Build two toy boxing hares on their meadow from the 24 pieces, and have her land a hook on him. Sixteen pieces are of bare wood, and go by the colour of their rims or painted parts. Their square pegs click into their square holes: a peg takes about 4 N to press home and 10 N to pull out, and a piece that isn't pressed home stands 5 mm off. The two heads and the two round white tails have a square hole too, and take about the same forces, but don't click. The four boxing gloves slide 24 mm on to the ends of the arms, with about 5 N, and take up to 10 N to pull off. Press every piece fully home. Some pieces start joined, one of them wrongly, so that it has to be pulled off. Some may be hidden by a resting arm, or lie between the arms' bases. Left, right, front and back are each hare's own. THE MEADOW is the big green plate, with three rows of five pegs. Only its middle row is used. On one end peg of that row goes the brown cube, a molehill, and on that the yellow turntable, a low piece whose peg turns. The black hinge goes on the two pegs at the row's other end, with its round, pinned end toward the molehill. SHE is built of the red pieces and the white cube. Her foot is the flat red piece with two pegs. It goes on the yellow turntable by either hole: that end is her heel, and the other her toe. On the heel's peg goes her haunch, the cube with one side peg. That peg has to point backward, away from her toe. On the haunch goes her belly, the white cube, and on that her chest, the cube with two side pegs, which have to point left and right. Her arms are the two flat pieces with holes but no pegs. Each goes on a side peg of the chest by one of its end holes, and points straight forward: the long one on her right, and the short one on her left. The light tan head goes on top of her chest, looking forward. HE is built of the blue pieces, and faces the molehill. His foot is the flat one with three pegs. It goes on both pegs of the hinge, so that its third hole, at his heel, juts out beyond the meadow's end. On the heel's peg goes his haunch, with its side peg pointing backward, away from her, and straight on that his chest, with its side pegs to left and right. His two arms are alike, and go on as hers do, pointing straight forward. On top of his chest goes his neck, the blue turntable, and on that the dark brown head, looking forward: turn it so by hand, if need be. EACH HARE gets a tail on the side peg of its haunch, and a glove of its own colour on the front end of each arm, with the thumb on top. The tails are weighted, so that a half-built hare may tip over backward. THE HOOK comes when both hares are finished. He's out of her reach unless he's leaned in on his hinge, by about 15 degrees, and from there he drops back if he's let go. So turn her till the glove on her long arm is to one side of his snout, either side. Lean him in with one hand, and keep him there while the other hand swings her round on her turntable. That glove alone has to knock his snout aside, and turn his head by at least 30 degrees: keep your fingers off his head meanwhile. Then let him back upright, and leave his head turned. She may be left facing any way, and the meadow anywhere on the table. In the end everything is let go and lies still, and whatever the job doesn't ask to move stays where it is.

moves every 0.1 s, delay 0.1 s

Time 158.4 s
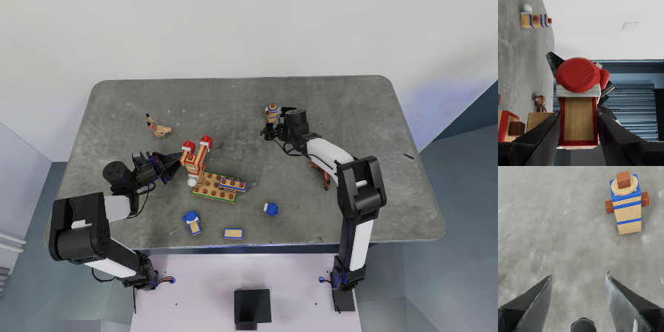C561 R521707405456561565589535528046 L452683361586501552501400500030

R507512528519503493505 L499500502
R507511527518503493500 L499500502
R507510525517504494500 L499500502
R508510522516504494500 L499500502
R508509519515503495500
